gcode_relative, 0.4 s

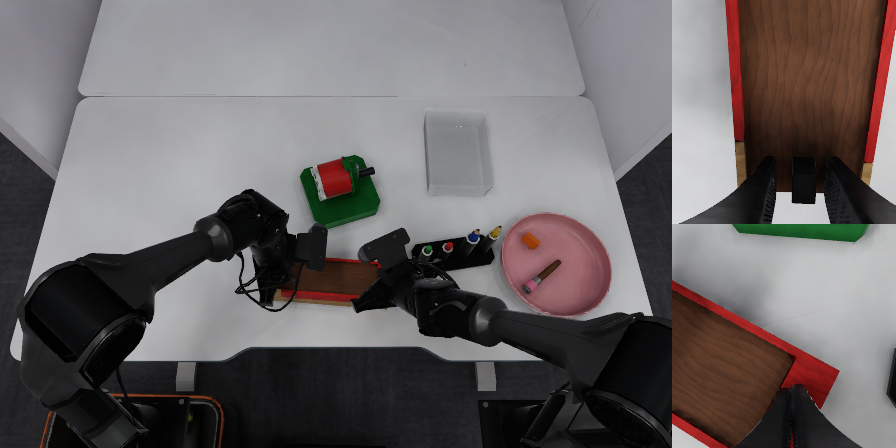R 249 -87 80, 46 22 -86, 43 -90 0, 0. L 262 101 77, 0 0 -100, -100 8 0, 25. Camera -4 -4 876, 41 0 -91, 0 -100 0

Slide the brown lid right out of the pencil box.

T1 G91 G1 X1.3 Y1.7 Z1.2 A0.4 B0.0 C0.0 S0.0
T2 G91 G1 X-0.5 Y-1.1 Z-0.4 A-0.1 B-0.1 C-0.2 S6.9
